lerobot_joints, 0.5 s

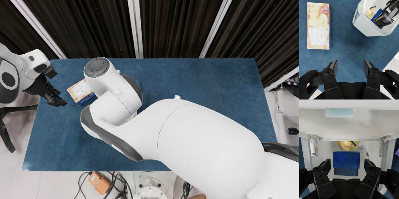R joints 27 20 16 -114 -7 133 -2, 441 159 150, -1 -1 -100, 8 -100 0, 67. L joints 9 -15 9 -137 -9 120 23, 434 358 271, 2 -18 -98, -72 -69 11, 50. Camera 204 10 864, 37 2 -93, 5 -100 0
{"right_j1.pos": 27.4, "right_j2.pos": 19.7, "right_j3.pos": 16.1, "right_j4.pos": -114.3, "right_j5.pos": -6.9, "right_j6.pos": 132.5, "right_j7.pos": -2.4, "right_grip.pos": 78, "left_j1.pos": 8.6, "left_j2.pos": -15.0, "left_j3.pos": 9.2, "left_j4.pos": -137.1, "left_j5.pos": -8.7, "left_j6.pos": 119.9, "left_j7.pos": 23.0, "left_grip.pos": 58}

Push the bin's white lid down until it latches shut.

{"right_j1.pos": 26.3, "right_j2.pos": 7.0, "right_j3.pos": 16.5, "right_j4.pos": -115.8, "right_j5.pos": -2.0, "right_j6.pos": 122.6, "right_j7.pos": -1.7, "right_grip.pos": 78, "left_j1.pos": 8.6, "left_j2.pos": -15.1, "left_j3.pos": 9.2, "left_j4.pos": -137.0, "left_j5.pos": -8.7, "left_j6.pos": 119.7, "left_j7.pos": 23.0, "left_grip.pos": 0}
